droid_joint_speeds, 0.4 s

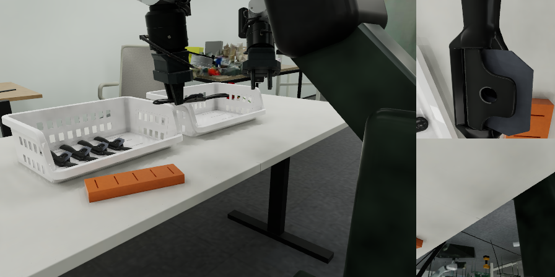R joints -75 -78 98 -115 -113 42 -8, 166 -173 173, -38 44 -81, -76 -65 0, 37. L joints -71 64 -84 -133 55 68 103, 196 142 171, -3 -10 -99, -96 27 0, 21. Camera -387 640 307, 66 -69 -30, -73 -69 0

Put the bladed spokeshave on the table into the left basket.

[0.00, 0.00, 0.00, 0.00, 0.00, 0.00, 0.00, 0.58, 0.16, 0.15, 0.70, 0.63, 0.45, 0.07, -0.80, 1.00]
